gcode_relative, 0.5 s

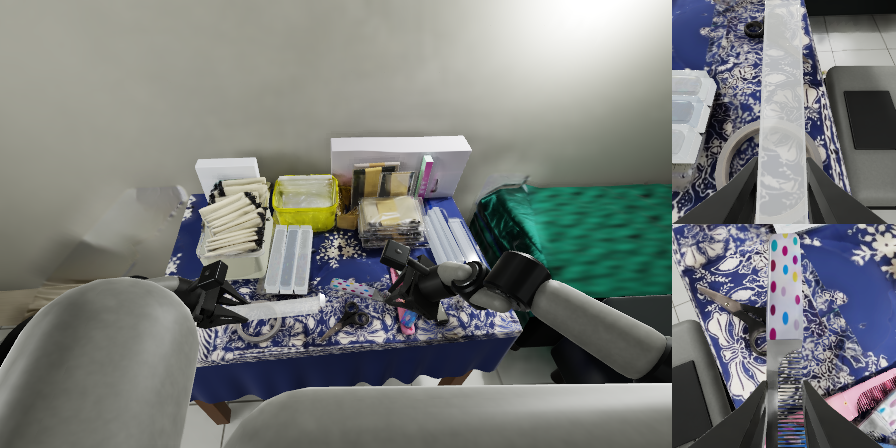R 413 -52 89, 24 59 -77, 93 -37 1, 21. L 396 241 65, 0 -83 -56, -100 0 -1, 29. Base. Camera 64 61 650, 70 -1 -72, -1 -100 0

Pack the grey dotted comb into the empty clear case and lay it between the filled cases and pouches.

T1 G91 G1 X-17.8 Y0.3 Z37.4 A-4.3 B2.1 C19.2 S13.7
T2 G91 G1 X0.0 Y0.0 Z0.0 A0.0 B0.0 C0.0 S0.0
